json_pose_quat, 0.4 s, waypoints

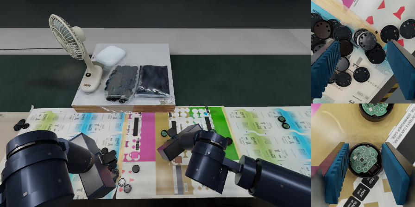R 513 29 16, 33 24 -91, 58 -81 0, 29. L 390 249 88, 8 -11 -99, -82 -57 0, 43. Camera 291 95 610, 59 -1 -81, -1 -100 1
{"right": {"position": [0.513, 0.029, 0.016], "rotation": [0.063, -0.931, -0.299, -0.199], "gripper": 0.029}, "left": {"position": [0.390, 0.249, 0.088], "rotation": [0.032, 0.885, -0.460, 0.063], "gripper": 0.043}}

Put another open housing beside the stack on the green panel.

{"right": {"position": [0.513, 0.029, 0.024], "rotation": [0.062, -0.932, -0.298, -0.199], "gripper": 0.024}, "left": {"position": [0.391, 0.249, 0.088]}}
